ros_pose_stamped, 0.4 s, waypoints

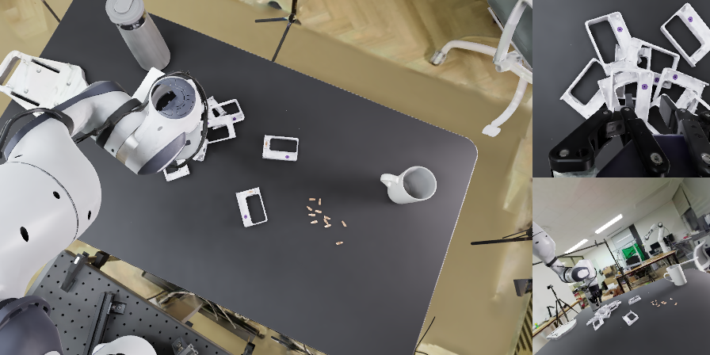R 565 162 111, 7 25 -96, 100 -7 6, 37. Camera 400 -163 964, 18 9 -98, 47 -88 0
pose: {position: {x: 0.5649, y: 0.1624, z: 0.1108}, orientation: {x: -0.722, y: -0.679, z: -0.115, w: 0.067}}
gripper: {position: 0.0371}

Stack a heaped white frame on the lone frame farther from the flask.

pose: {position: {x: 0.5715, y: 0.1674, z: 0.1027}, orientation: {x: -0.733, y: -0.667, z: -0.116, w: 0.066}}
gripper: {position: 0.0375}
